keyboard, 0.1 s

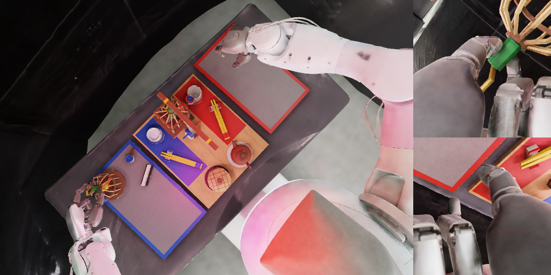R 84 859 360, -1 100 0, 73 1 -69, 42, tips -51 -68 200, -48 -120 200, -25 -78 96, -5 -80 91, 13 -87 81. L -374 833 -100, 26 56 78, -95 0 32, 15, tips -43 82 193, -43 106 194, -27 76 99, -5 79 94, 13 84 84. Camera 1010, 0 100 9, 100 0 0

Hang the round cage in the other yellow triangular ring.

R> z3 L> d18 r9 w6 e2 x15
